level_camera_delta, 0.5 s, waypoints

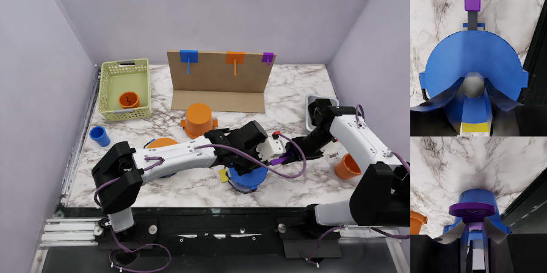R 280 736 324, -21 98 -6, 20 -2 -98, 18. L 147 723 294, 60 79 15, 24 0 -97, 26. Camera 852, 0 87 49, 100 0 0

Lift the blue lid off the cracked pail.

R500519501494497531482 L497497500500501502474
